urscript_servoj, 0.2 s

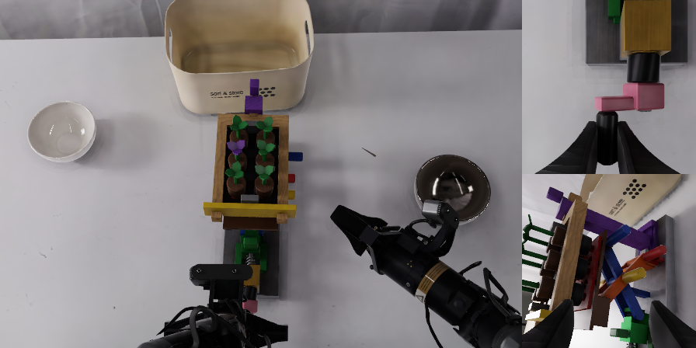R joints -1 85 -23 -48 -49 92, 325 -139 167, 72 64 -27, 8 -47 -88, 53. L joints -65 98 -54 26 41 -77, 212 34 66, 34 -2 -94, -6 -100 0, 13. Camera -3 -4 968, 45 -1 -89, -3 -100 0
servoj([-0.0254, 1.4797, -0.3961, -0.8463, -0.8589, 1.6083]) # right
rq_move(119) # right
servoj([-1.1409, 1.7068, -0.9488, 0.4542, 0.7232, -1.3458]) # left
rq_move(221) # left

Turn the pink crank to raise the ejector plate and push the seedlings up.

rq_move(118) # right
servoj([-1.1374, 1.7026, -0.9367, 0.4573, 0.7056, -1.3472]) # left
rq_move(169) # left
